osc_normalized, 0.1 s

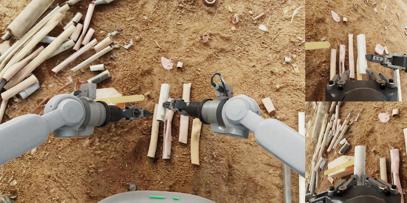R 475 36 178, 25 66 -70, 0 -73 -69, 12. L 430 92 207, 28 -61 -74, -2 -78 63, 38. Camera 125 35 1239, 32 3 -95, 11 -99 0

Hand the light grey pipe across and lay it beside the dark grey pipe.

[-0.046, -0.158, -0.040, -0.073, -0.004, -0.006, 1.00, 0.051, 0.083, -0.004, 0.063, -0.024, -0.047, 0.18]
